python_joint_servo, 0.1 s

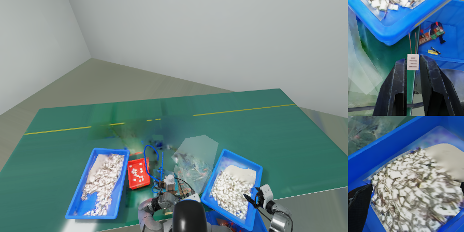R joints 29 -66 -57 1 40 41 71, 205 -365 217, 72 37 -59, 39 -91 -9, 82. L joints -41 27 -45 -39 -80 72 28, 156 -85 105, 13 -75 -65, -95 -28 14, 9. Camera -49 69 1094, 67 -1 -74, 1 -100 2
right.servo_j([0.503, -1.146, -0.987, 0.024, 0.704, 0.711, 1.240])
right.gripper.move(0.082)
left.servo_j([-0.724, 0.463, -0.788, -0.674, -1.401, 1.249, 0.492])
left.gripper.move(0.009)

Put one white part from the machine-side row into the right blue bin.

left.servo_j([-0.781, 0.375, -0.816, -0.607, -1.406, 1.262, 0.539])
left.gripper.move(0.000)
